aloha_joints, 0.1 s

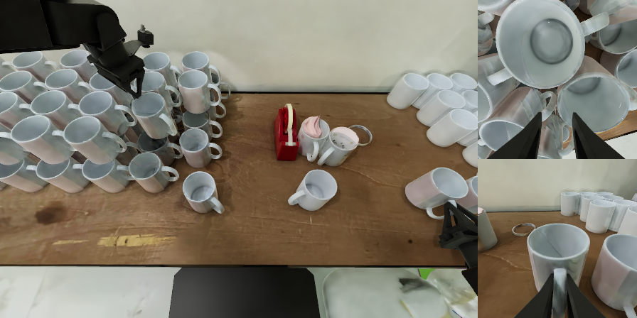R joints 29 66 31 -91 -74 -17 -48, 372 -490 93, 98 -10 -19, -11 -99 0, 13. L joints 90 -43 -114 78 93 3 -66, 628 290 221, 4 4 -100, -53 -84 -6, 32. Torso joints 60. Base. Camera 217 26 593, 50 0 -87, 0 -100 0
[1.566, -0.744, -1.983, 1.364, 1.618, 0.059, -1.154, 0.32, 0.502, 1.146, 0.549, -1.593, -1.293, -0.295, -0.839, 0.13, 0.060, 0.000, 0.000, 0.000]

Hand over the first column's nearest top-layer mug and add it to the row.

[1.542, -0.736, -1.983, 1.345, 1.611, 0.057, -1.131, 0.33, 0.482, 1.119, 0.553, -1.552, -1.281, -0.282, -0.842, 0.00, 0.060, 0.000, 0.000, 0.000]
